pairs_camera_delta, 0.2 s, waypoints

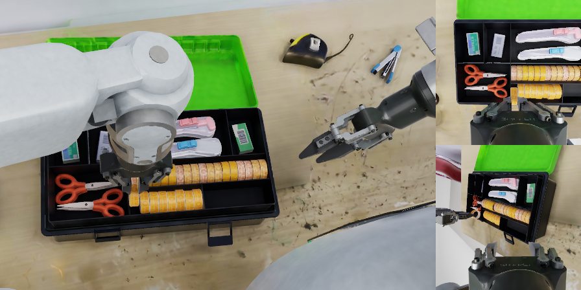R 141 16 830, -77 45 45, 55 12 83, 59. L -122 65 822, -16 41 90, 98 -6 20, 12. Camera 932, 16 -41 -90

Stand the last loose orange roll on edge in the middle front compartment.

R: rotation rx=+0.0 ry=-0.1 rz=+0.0 grip=+1 | L: position x=+2 y=+2 z=+5 rotation rx=+0.0 ry=+0.1 rz=+0.0 grip=-12
